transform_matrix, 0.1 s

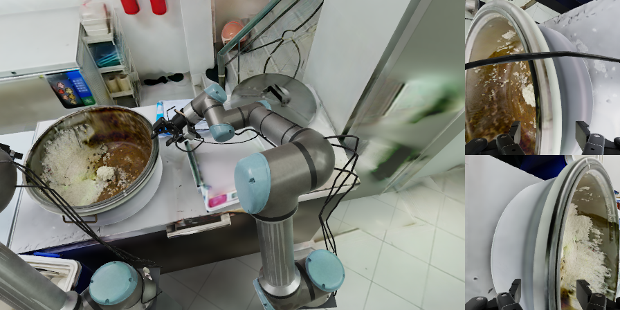R 507 220 212, -12 76 -64, -9 64 77, 69. L 430 726 219, 10 -72 -69, -10 68 -72, 69. Camera -171 -18 1081, 56 -4 -82, -6 -100 1
right matrix: -0.989 -0.090 -0.117 0.507 -0.147 0.637 0.757 0.220 0.007 0.766 -0.643 0.212; gripper: 0.069
left matrix: -0.989 -0.101 0.105 0.430 -0.145 0.683 -0.716 0.726 0.001 -0.723 -0.691 0.219; gripper: 0.069

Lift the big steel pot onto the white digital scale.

right matrix: -0.989 -0.088 -0.116 0.506 -0.146 0.637 0.757 0.229 0.008 0.766 -0.643 0.204
left matrix: -0.989 -0.101 0.105 0.431 -0.146 0.684 -0.715 0.717 0.001 -0.723 -0.691 0.207
